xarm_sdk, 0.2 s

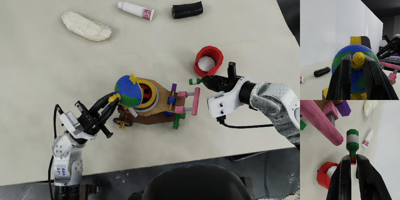R 331 -128 182, 61 55 -57, 55 21 81, 7. L 295 111 214, 50 -74 44, -84 -55 2, 14. Camera 94 49 686, 37 -5 -93, -13 -99 0
right.set_servo_cartesian([330.7, -128.3, 181.8, 125.0, -10.2, 124.9])
right.set_gripper_position(78)
left.set_servo_cartesian([295.5, 111.3, 214.5, 3.0, -63.7, 120.5])
left.set_gripper_position(144)

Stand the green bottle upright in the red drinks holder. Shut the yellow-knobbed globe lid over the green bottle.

right.set_servo_cartesian([335.6, -113.4, 193.1, 127.3, -1.1, 131.1])
right.set_gripper_position(0)
left.set_servo_cartesian([287.9, 116.7, 211.3, 1.2, -56.8, 122.0])
left.set_gripper_position(0)
